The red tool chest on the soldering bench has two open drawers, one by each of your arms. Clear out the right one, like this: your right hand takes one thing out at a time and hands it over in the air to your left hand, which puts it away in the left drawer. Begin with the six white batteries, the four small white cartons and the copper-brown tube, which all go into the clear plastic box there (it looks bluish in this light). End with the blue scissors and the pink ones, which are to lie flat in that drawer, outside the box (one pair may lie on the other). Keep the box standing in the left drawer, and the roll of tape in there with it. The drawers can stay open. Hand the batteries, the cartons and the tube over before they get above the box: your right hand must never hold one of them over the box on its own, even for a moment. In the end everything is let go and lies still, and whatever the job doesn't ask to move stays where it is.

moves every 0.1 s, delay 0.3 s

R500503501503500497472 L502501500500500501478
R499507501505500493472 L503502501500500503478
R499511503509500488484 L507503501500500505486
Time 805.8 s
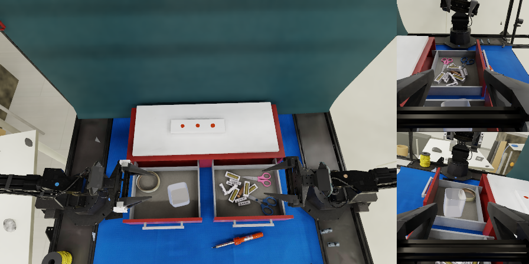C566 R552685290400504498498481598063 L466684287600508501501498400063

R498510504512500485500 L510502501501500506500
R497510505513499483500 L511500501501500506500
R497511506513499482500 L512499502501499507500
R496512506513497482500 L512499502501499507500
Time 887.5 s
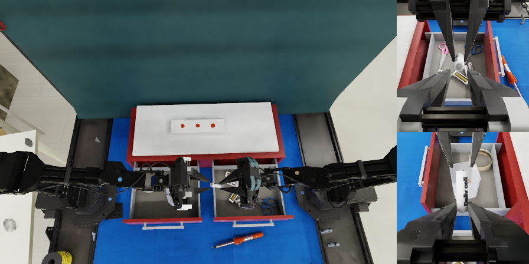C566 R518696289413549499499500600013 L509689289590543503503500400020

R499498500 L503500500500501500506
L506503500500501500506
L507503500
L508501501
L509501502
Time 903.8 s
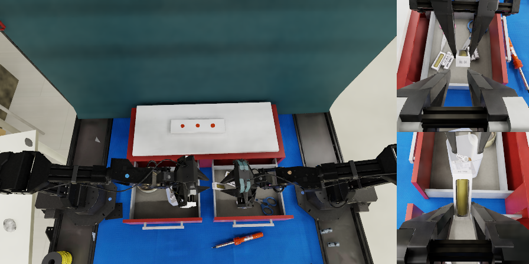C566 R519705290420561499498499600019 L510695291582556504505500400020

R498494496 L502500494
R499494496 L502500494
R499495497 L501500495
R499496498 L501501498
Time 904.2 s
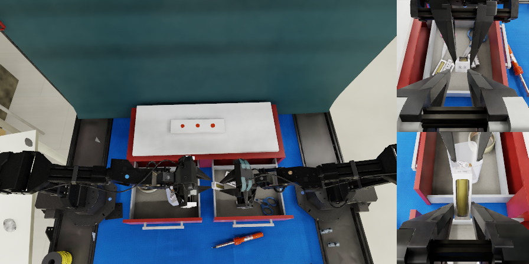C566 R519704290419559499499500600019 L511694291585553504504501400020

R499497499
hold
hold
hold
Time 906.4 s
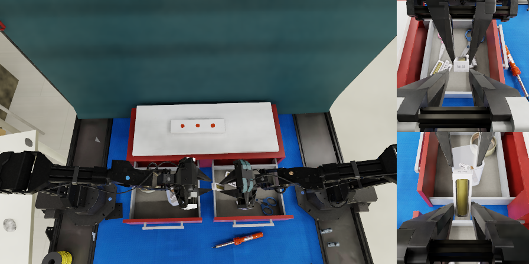C566 R519703289418557499498500600019 L511695290585553503504500400027

L508496500
L508495499
L509495499
L508496499
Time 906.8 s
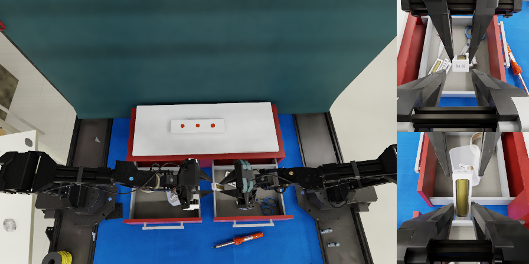C566 R519703289418557499498500600019 L513698290584554503504500400031

L507494499
L505492499
L504493500
L503493500
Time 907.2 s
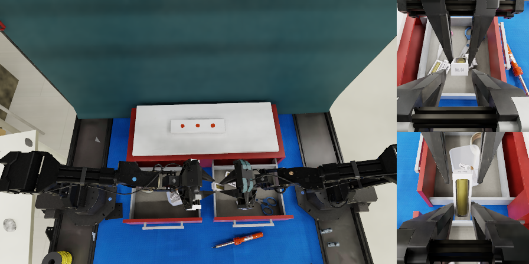C566 R519703289418557499498500600019 L514699289584554503504500400031

L503493500
L502494500
L502496501
L501497500
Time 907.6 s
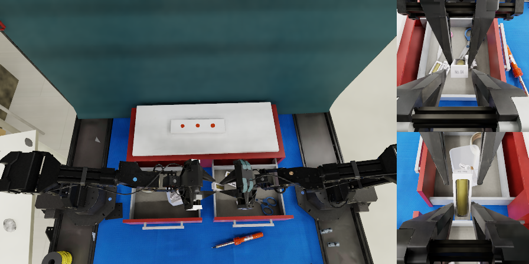C566 R519703289418557499498500600019 L515698289584554503504500400031

hold
hold
hold
L500499500500500500477
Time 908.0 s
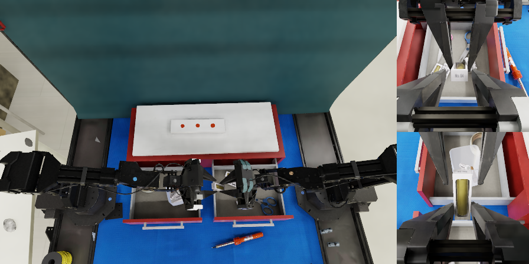C566 R519703289418557499498500600019 L515697289585553503504500400031

L500500500500500500477
L500500500500500500487
L500500501500500500490
L500500501500500500490
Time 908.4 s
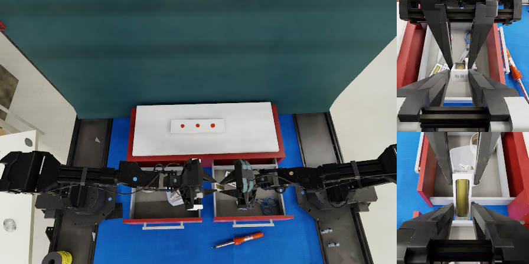C566 R519703289418557499498500600019 L515697289585553503504500400020

L500500501500500500490
hold
hold
hold
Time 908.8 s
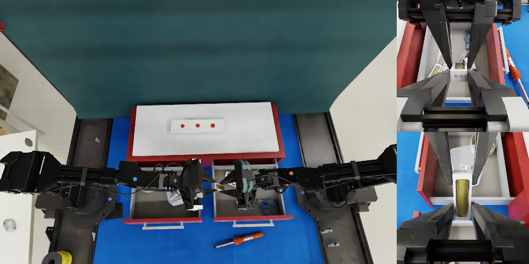C566 R519703289418557499498500600019 L515697289585553503503500400019

hold
hold
R499500500500500500540
R499500501500501500540
R500500500500500500533
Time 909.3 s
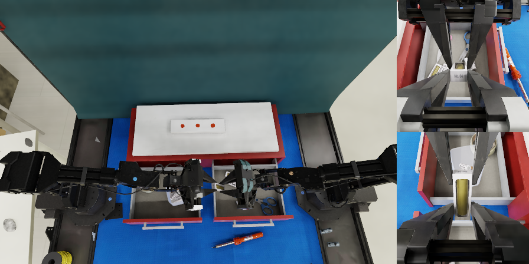C566 R519703289418557498498500600019 L515697289585553503503500400019

R500500500500500500513
hold
hold
hold
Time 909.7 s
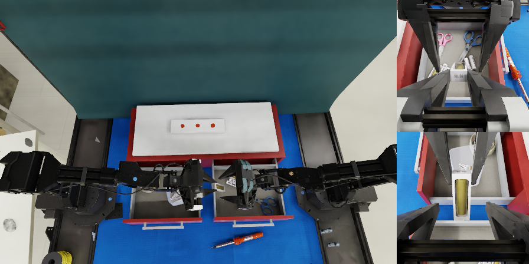C566 R519703289418557499499500600060 L515697289585553503503500400019

hold
R505505500501500499500 L495498500
R509507501502499498500 L491496500500500501490
R512513503507495493500 L484499500499499507490
R514518504511492488500 L478504501498499514490
R514521506513491485500 L477506501497498517490
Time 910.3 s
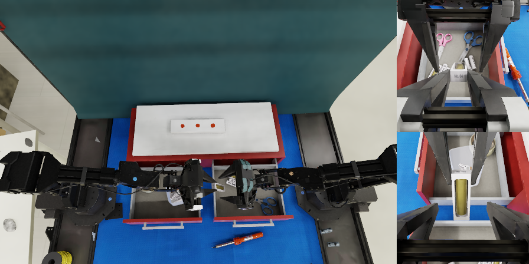C566 R519703289418557499499500600061 L515696289585552503503500400019

R513519508513490484500 L479503501497498517490
R510518510513489484500 L480505502497498517490
R509519510512489483500 L481505502497497517490
R509519510511489483500 L481505503498497517490
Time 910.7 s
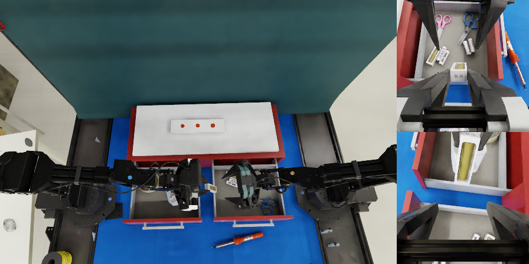C566 R523707290425566499487487598061 L509698289576565502504498400019

R509519509511488484500 L481506504498496518490
R509519509510487484500 L481509504498496518490
R509519509509487483500 L481510504498496518490
R509519509508487483500 L481511504498496519490
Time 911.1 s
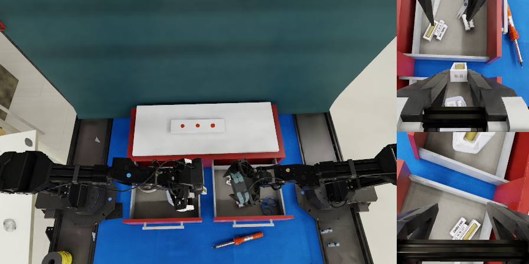C566 R526712292438578500469475592061 L502700288561579500506496400019

R510519508507486483500 L482510505498495519490
R510519508506485483500 L481511505498495519490
R510519509505485483500 L481510504498495519490
R511519508504485483500 L481510504499495519490
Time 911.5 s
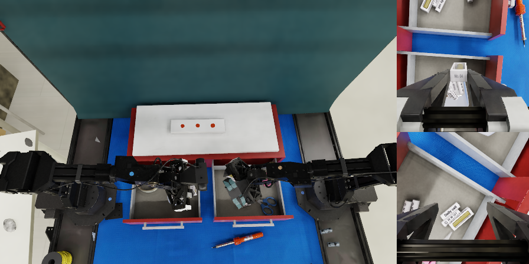C566 R528717295453588501448471581061 L496702288544590500510495401019

R511518508504485483500 L481509504499495518490
R511519508502485483500 L481510504499495519490
R511519508502484483500 L481510505499495519490
R511521508501484483500 L480511505500495519490
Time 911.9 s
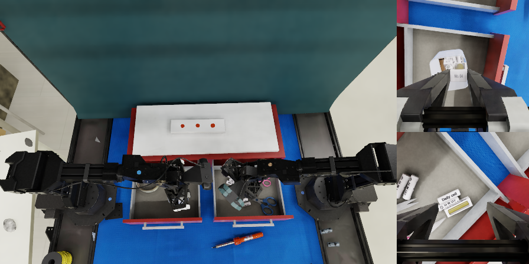C566 R531722297469595501429476566061 L490705288523597499515495401019

R512523508500484483500 L480513505500495519490
R509523506499489488500 L485514504500496514490
R507522504499494492500 L491514504500497508490
R506518503499497495500 L494512504500497505490
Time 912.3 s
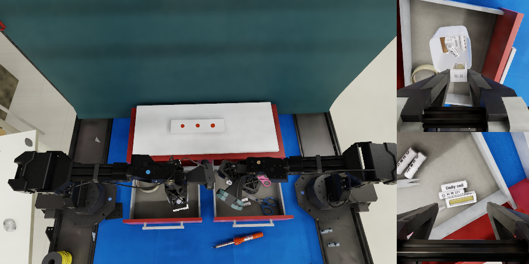C566 R533727299487599500413488548061 L483708288502600498520497402019

R506516502499498496500 L494513503500497504490
R506515502499499496500 L493512503500497504490
R507514501499499496500 L493512503500498504490
R508514501499499496500 L493512503500498505490
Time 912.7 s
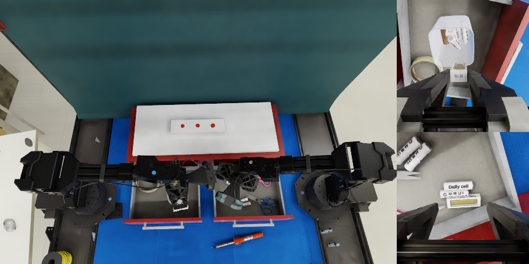C566 R534733300494600499409495541061 L482711288495600497521499402019

R508515501499499496500 L493512503500498505490
R509514501499499496500 L493511503500498504490
R509511501499500496500 L493509503500498504490
R510509501499500496500 L494507503500498503490
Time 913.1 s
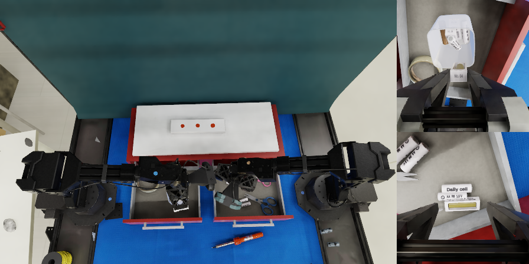C566 R533735301495600499408495539061 L481713288493600497522499402019

R509507501499500497500 L494506504501498503490
R509506501499500497500 L494505504501498503490
R509506500499500497500 L493505503500498503490
R509506500499500497500 L494505503500498503490
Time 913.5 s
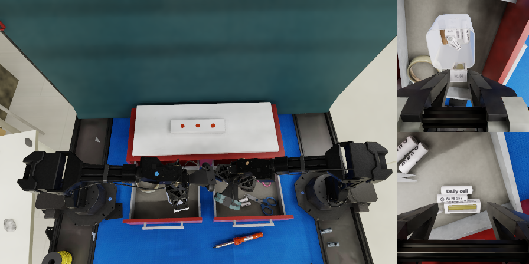C566 R533737301495600499408496538061 L481714288492600497522499402019

R507504500 L495504502
R504503500 L497502502
R503502500 L498502501
hold
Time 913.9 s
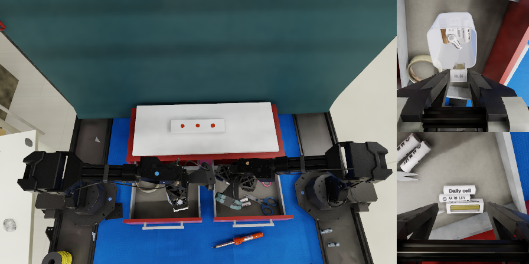C566 R535738301497600499408498538061 L480715288491600497523499403019

hold
hold
hold
R500503500 L500502501
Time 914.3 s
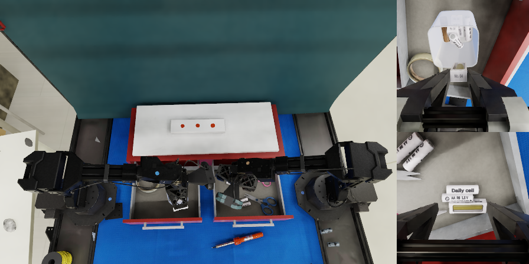C566 R535739301498600498408499538061 L479716288490599497524500403019

R500506500 L499506500500499500490
R499506501 L500507500
R499507501 L500507500500498499490
R499508501 L501508500
R499507500 L500507501
R499507500 L500507500
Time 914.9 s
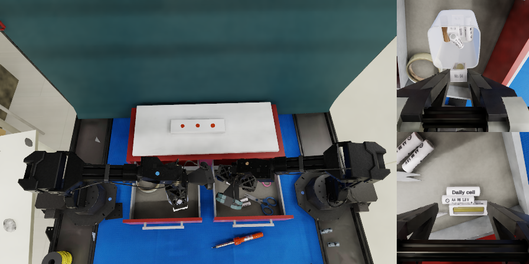C566 R536741301498600498408499538061 L479718289489599497525500403019

R499507500 L501508500
R500507500 L501507499
R499507500 L501507499
R499507500 L501508499
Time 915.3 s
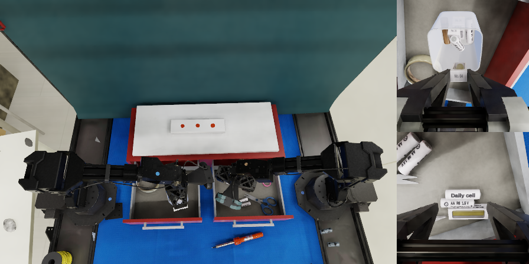C566 R536743301498600498408499538061 L479720289490599497527500404019

R499506500 L501508500
R499506500 L501508499
R499508500 L501507499
R499507500 L501507500
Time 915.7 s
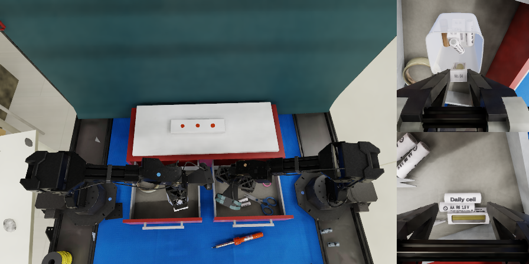C566 R536746301498600498408499538061 L479723289490599497527500404019

R499507500 L501508500
R499507500 L501508499
R500506500 L500507499
R500504500 L500507499
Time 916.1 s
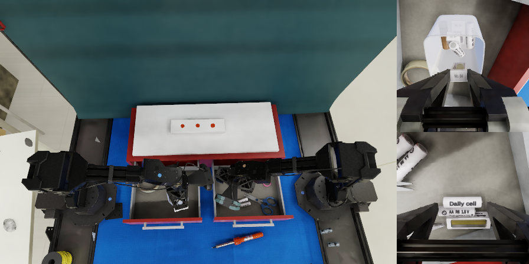C566 R535748301498600498408499538061 L479725289490599497527500404019

L500508499
L501508499
L501508499
L501508499
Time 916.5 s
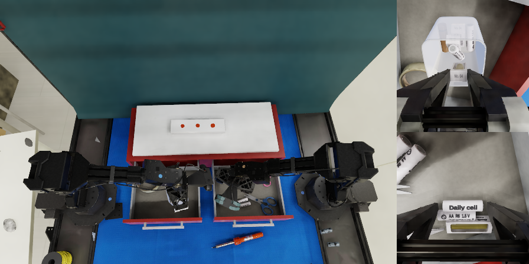C566 R536750301498600498408499538061 L479728289490599497527500404019

L501507499
L500507499
L501508499
L501507499
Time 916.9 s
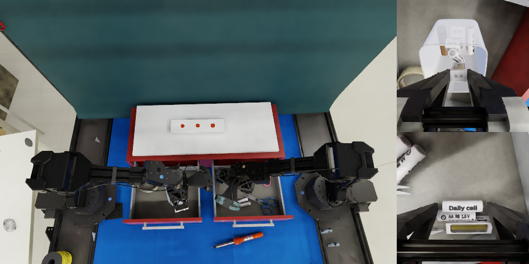C566 R535750301498600498408499538061 L479731289490599497527500404019

L500505499
L500500500
L500500500
hold
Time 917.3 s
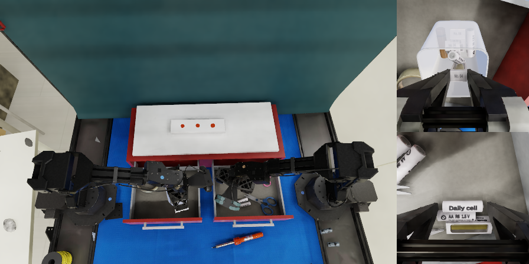C566 R535750301498600498408499538061 L479732289490599497527500404019

hold
R500500500500500500481 L500500499500500500514
R499499500500500500481 L500500500500500500507
R500499500500500500489
R499500500500500500495
